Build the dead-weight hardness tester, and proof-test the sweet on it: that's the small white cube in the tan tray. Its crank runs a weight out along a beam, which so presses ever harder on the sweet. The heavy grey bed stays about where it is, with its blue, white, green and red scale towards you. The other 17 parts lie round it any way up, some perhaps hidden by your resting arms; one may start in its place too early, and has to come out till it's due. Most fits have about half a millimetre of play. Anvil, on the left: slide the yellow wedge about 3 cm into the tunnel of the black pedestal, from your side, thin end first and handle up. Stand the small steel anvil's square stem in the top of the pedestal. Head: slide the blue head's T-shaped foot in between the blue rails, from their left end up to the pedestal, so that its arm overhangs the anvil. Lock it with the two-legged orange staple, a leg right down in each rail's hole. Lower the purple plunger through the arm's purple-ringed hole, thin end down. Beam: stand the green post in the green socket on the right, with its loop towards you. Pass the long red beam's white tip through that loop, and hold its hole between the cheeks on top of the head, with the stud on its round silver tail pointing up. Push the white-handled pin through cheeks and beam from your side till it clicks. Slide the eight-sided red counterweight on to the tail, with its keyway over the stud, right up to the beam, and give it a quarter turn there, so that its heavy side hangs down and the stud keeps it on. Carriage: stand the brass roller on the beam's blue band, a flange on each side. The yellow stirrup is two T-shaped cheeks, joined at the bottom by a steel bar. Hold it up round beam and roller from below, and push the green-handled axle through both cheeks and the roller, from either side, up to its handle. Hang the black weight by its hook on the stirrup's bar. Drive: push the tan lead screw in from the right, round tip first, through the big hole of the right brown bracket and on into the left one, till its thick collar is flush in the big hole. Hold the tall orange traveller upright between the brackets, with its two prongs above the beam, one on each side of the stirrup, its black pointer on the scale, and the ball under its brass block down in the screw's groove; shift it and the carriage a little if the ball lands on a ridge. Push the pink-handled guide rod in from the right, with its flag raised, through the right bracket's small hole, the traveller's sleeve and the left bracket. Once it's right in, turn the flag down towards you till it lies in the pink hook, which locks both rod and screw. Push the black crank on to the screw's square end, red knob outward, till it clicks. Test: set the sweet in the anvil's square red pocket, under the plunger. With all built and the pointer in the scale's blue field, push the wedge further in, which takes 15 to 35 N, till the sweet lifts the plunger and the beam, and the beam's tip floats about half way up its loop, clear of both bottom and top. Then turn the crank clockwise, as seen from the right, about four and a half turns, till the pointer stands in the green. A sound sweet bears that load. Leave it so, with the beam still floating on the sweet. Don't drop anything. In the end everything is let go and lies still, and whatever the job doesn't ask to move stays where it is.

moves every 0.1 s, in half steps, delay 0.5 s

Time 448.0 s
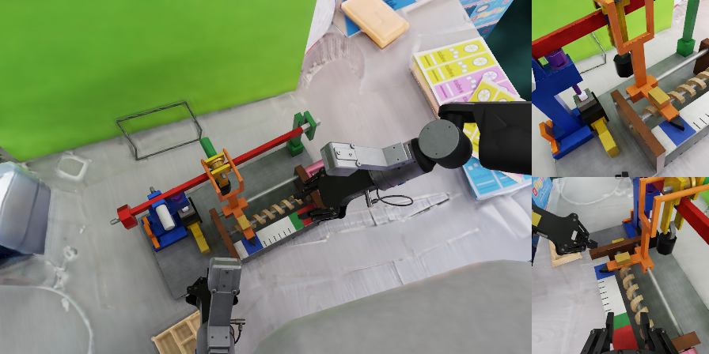C571 R519705311423560480479504598030e626616295 L477722285486565575598520501000e425644200

R545510524510494503500
R555508525513486506500
R568514533513488504500
R543508523510492503500
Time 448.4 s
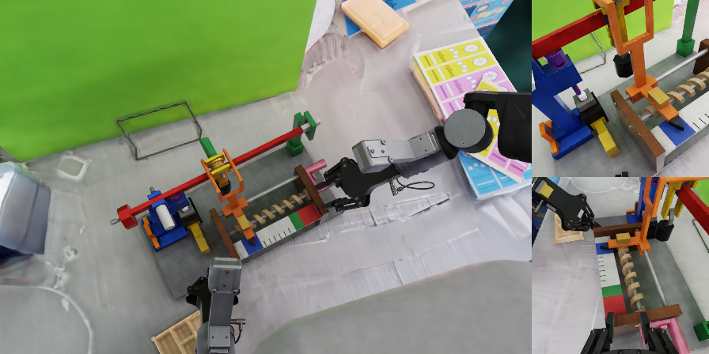C571 R529706316422558478469495595030e628615294 L477722285487564575598520500000e425645200

R534508518508494502500
R531504515507492504500
R533506516508494502500
R525504516506494502500
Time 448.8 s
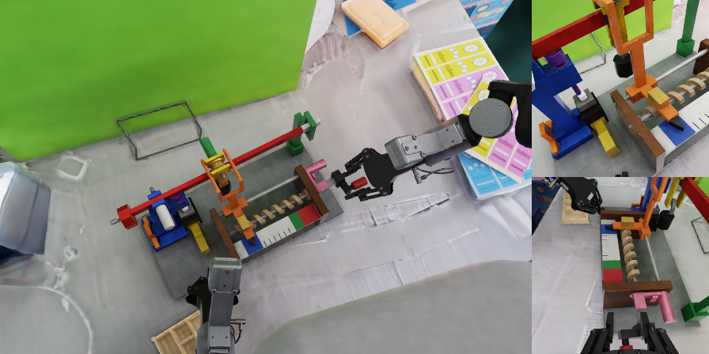C571 R539708321421557476462485591030e628615294 L477722285486565575598520501000e426645198

R519504512504496501500
R514502510504498501500
R512502508504498501500 Le505502489
R510502507503496503500 Le505502489
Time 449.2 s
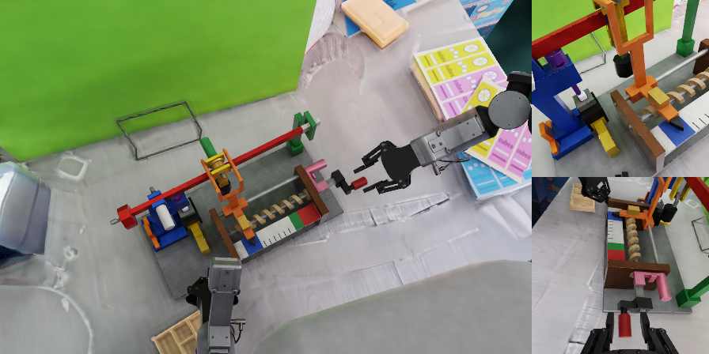C571 R546709324421556475457480588030e628615294 L477722285486565575598520501000e426645198

R510502507
R510502507504498501500
R509500505
R505500504
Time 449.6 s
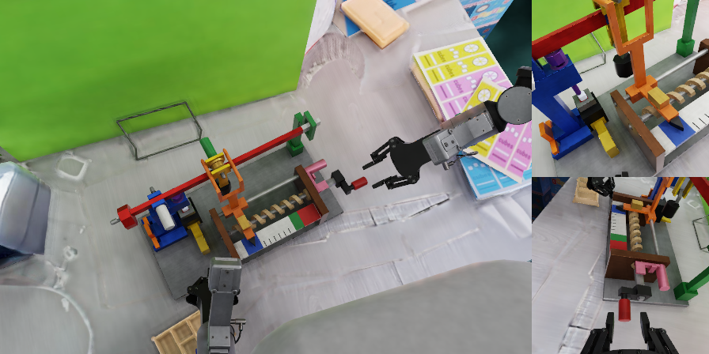C571 R550709326421556474455477586030e627616294 L477722285487564575598520500000e426645198

R503500503
hold
hold
hold
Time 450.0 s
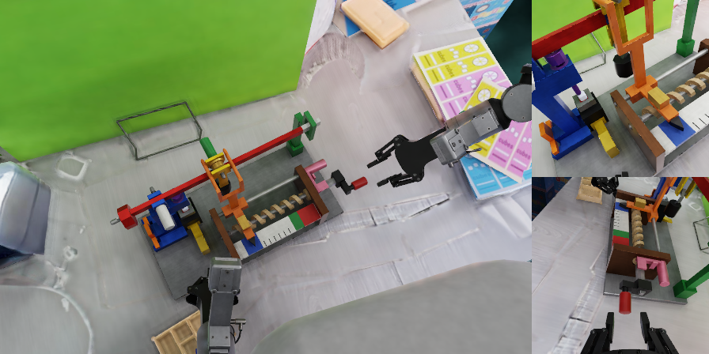C571 R552710326421556473453475585030e627616295 L477722285486565575598520501000e426645197

R488508497
R477516493
R472518490
R476516489
R486510492
R490508493
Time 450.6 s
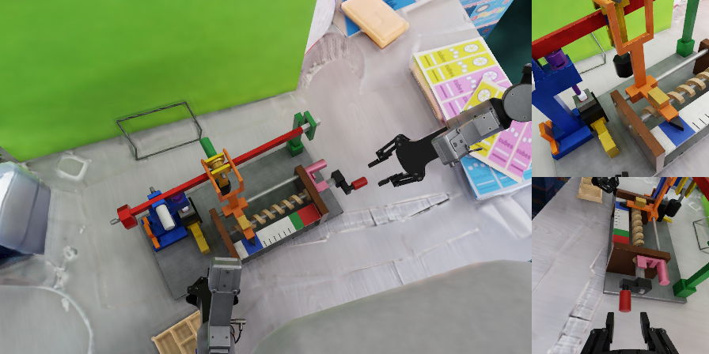C571 R552710327421556474454474585030e626617295 L477722285486565575598520501000e426645197

R489508495
R485510494
R487510494
R490510493
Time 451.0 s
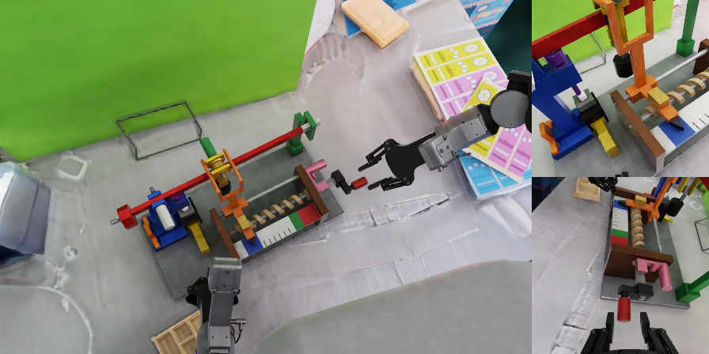C571 R547713325421556474454474585030e625619295 L477722285486565575598520501000e426645197

R491508495
R493506496500500500495
R497504497500500500495
R501502498500500500495
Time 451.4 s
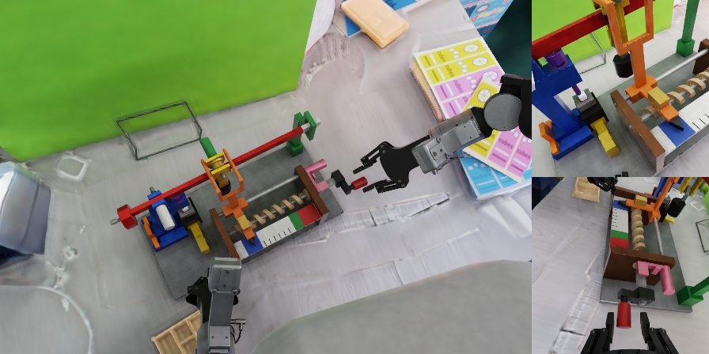C571 R545714325421556474454474585030e624620296 L477722285486565575598520501000e426645197

R499502498500500500495
R499502498500500500495
R501500498500500500495
R500500500500500500495
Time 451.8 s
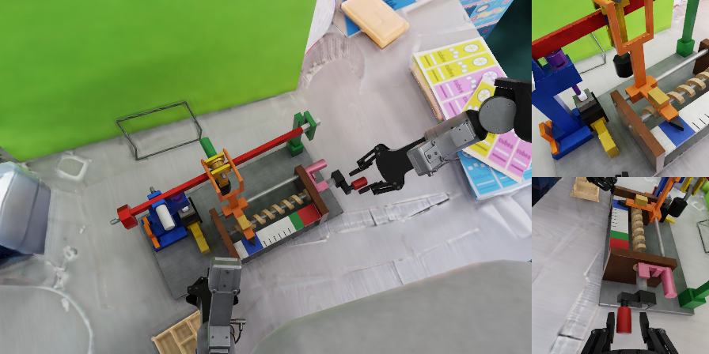C571 R544715324421556474454474585027e623620296 L477722285486565575598520501000e426645197

R498500499500500500495
R498500499500500500495
R498500499500500500495
R498500499500500500495
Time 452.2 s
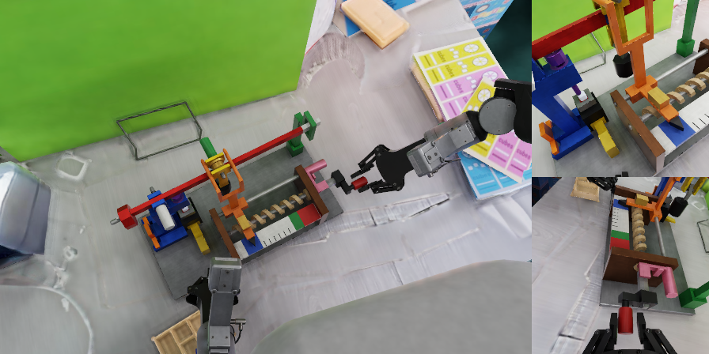C571 R544715324421556474454474585021e623620296 L477722285486565575598520501000e426645197

R498500499500500500495
R498500499500500500508
hold
hold
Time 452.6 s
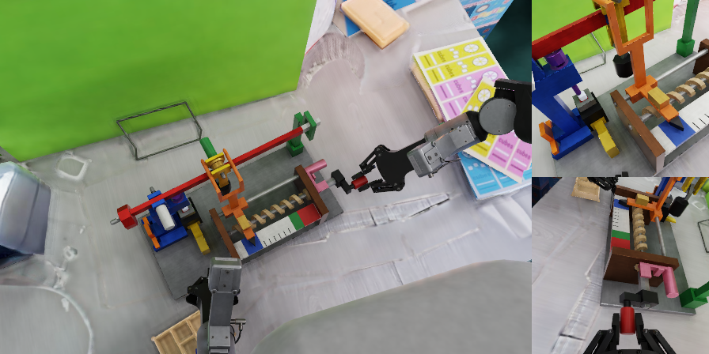C571 R544715324421556474454474585017e623620296 L477722285486565575598520501000e426645197

hold
R491480510
R482460520
R478458531
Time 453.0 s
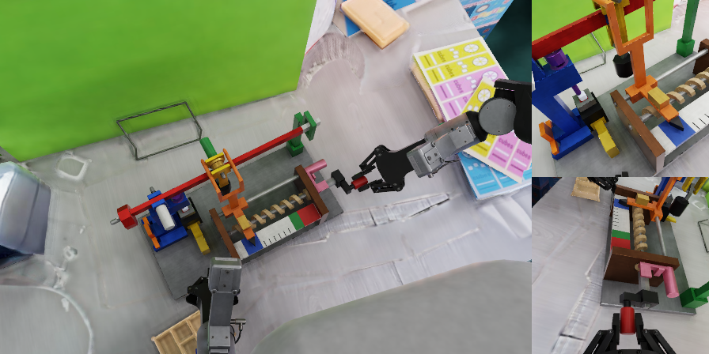C571 R544716324421556474454474585017e623620296 L477722285486565575598520501000e426645197

R477464537
R478480537
R482494532
R485504531
R487512530
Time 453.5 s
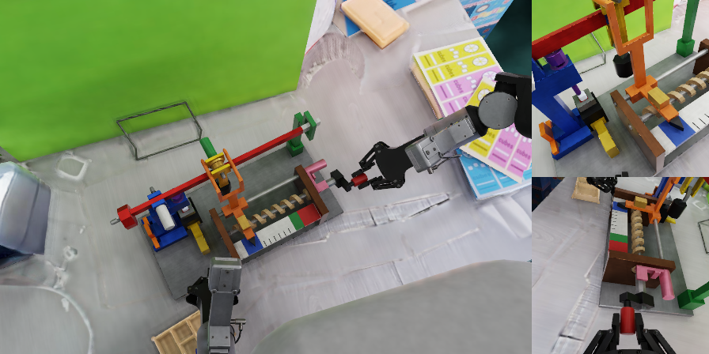C571 R543711326422557473453475585017e623619297 L477722285486565575598520501000e426645197

R491522524
R492530519
R498538508
R502542501
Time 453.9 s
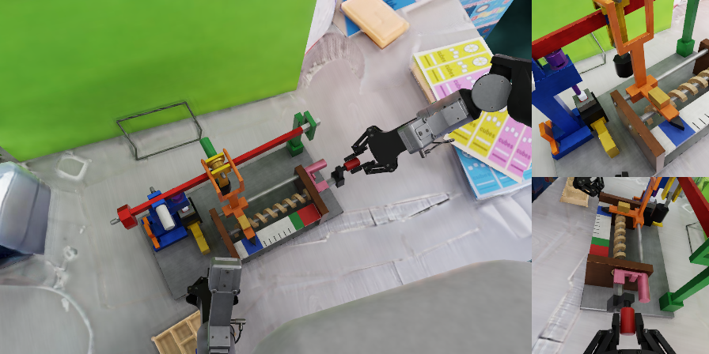C571 R539710332421556474454475585017e620620299 L477722285486565575598520501000e426645197

R505542489
R510540480
R513534470
R517530465
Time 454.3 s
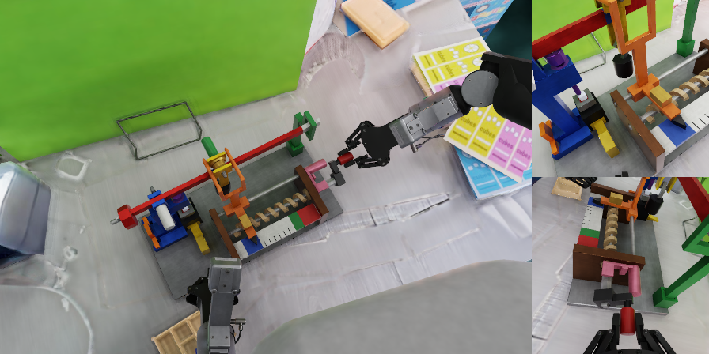C571 R537715336421556474454473585017e614624301 L477722285486565575598520501000e426645197

R515516463
R516506461
R515494465
R514484467
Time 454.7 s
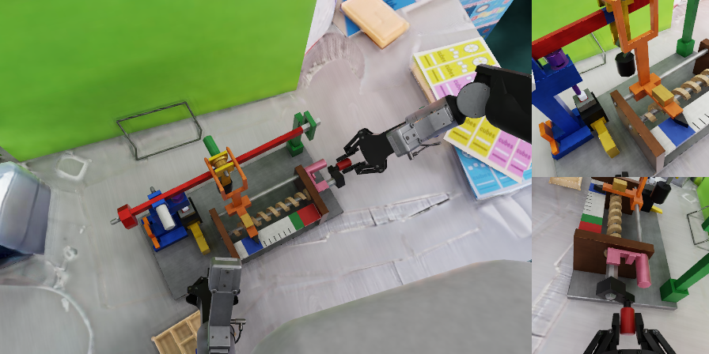C571 R539722334421556475455473585017e612628300 L477722285486565575598520501000e426645197

R509474476
R505466483e534480485
R500458494e529480488
R493454502
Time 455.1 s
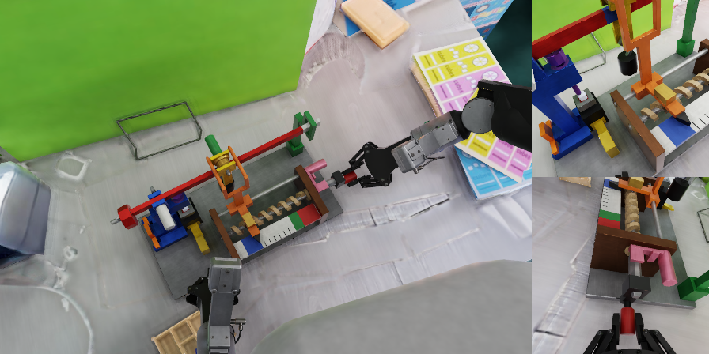C571 R542724328421556475454474585017e616627298 L477722285486565575598520501000e426645197

R490454514
R485454523
R480460532
R478466537
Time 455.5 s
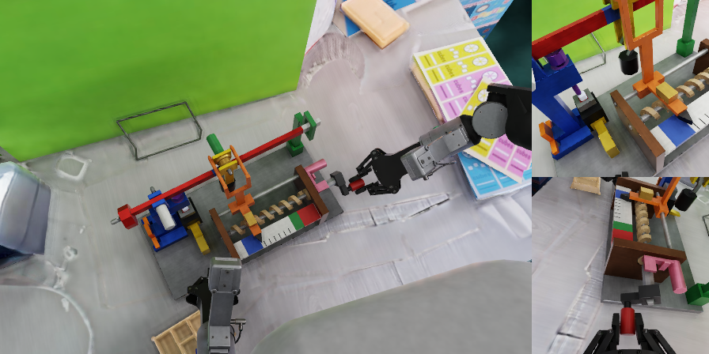C571 R544718324422557474454475585017e622622296 L477722285486565575598520501000e426645197

R480480540
R483494535
R484504533
R486512531
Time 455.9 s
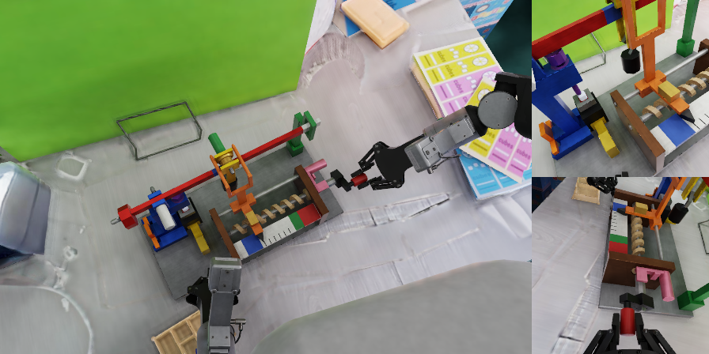C571 R543711326422556473453475585017e624620296 L477722285486565575598520501000e426645197

R491522524
R494530519
R497538510
R502542501
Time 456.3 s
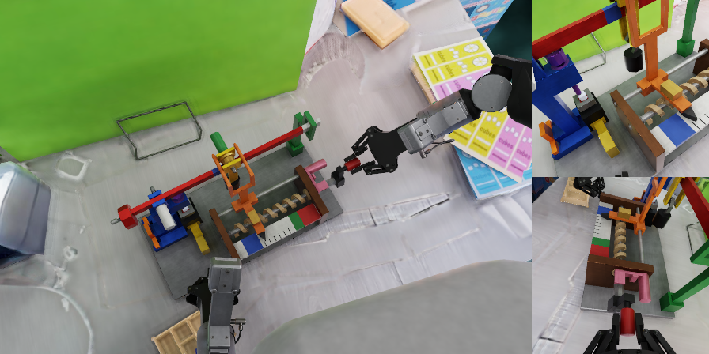C571 R539710332421556474454475585017e620621298 L477722285486565575598520501000e426645197

R507542490
R512540481
R515534471
R517528465
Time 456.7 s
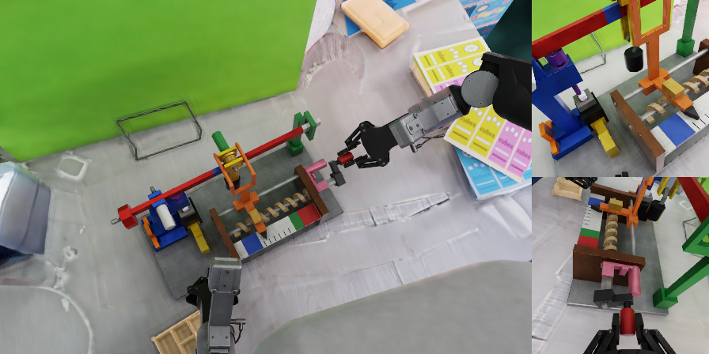C571 R537715336421556474454474585017e614625300 L477722285486565575598520501000e426645197

R517516463
R517508463
R515494465
R514484469
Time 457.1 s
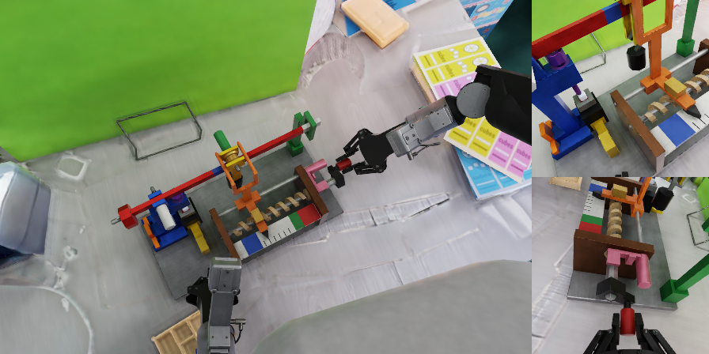C571 R538722334421556475455473585017e612628300 L477722285486565575598520501000e426645197

R509474476
R505466483
R500458494
R495454503
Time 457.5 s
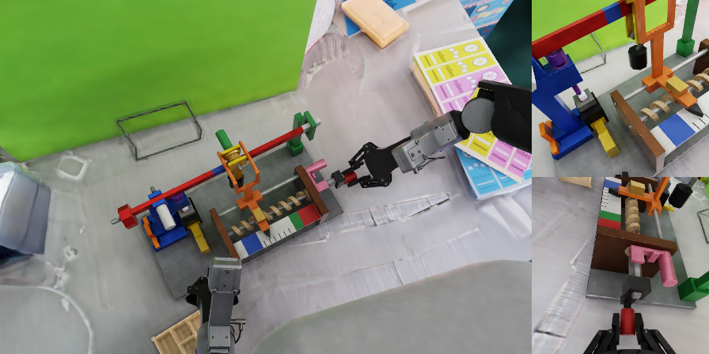C571 R541723328421556475455474585017e616627298 L477722285486565575598520501000e426645197

R490454514
R487456523
R482462532
R480466538
